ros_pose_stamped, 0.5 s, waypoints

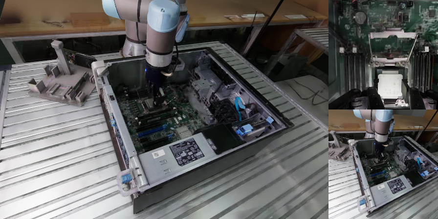R 336 -59 44, 0 0 -100, 100 0 0, 40. Camera 718 -260 499, -55 37 -75, 42 90 14
pose: {position: {x: 0.3356, y: -0.0587, z: 0.0439}, orientation: {x: -0.707, y: -0.707, z: -0.003, w: 0.000}}
gripper: {position: 0.0402}

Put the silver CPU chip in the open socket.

pose: {position: {x: 0.3357, y: -0.0587, z: 0.0438}, orientation: {x: -0.707, y: -0.707, z: -0.003, w: 0.000}}
gripper: {position: 0.0544}
